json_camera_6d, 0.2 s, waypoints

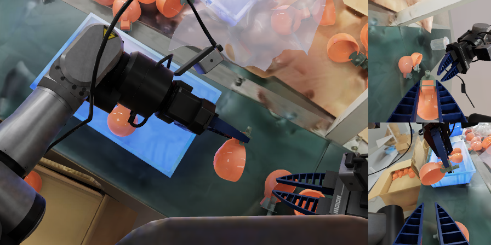R 165 111 766, -89 -12 45, 37 -76 53, 20. L 91 28 781, 85 46 26, 27 4 -96, 26. Camera 930, 0 -29 -96
{"right": {"position": [0.165, 0.111, 0.766], "rotation": [-0.274, -0.639, -0.719, 0.374, -0.759, 0.533], "gripper": 0.020}, "left": {"position": [0.091, 0.028, 0.781], "rotation": [0.457, -0.885, 0.088, 0.268, 0.043, -0.963], "gripper": 0.026}}

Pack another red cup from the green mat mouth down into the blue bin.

{"right": {"position": [0.175, 0.117, 0.779], "rotation": [-0.241, -0.799, -0.551, 0.531, -0.583, 0.614], "gripper": 0.020}, "left": {"position": [0.080, 0.018, 0.787], "rotation": [0.580, -0.807, -0.112, 0.191, 0.268, -0.944], "gripper": 0.000}}
